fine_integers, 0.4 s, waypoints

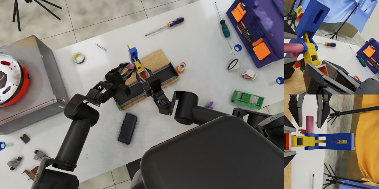R 394 -41 138, 92 13 -36, 14 -99 1, 34. L 438 13 148, 48 -80 -35, -69 -10 -72, 32. Camera 158 49 893, 18 -7 -98, -36 -93 0
39395,-4145,13830,-25247,-1911,-17300,3374,43809,1276,14793,14591,-20479,17339,3193

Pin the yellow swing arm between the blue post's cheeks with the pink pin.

39406,-4078,13660,-25096,-1775,-17592,0,43814,1249,14814,14598,-20484,17324,3268
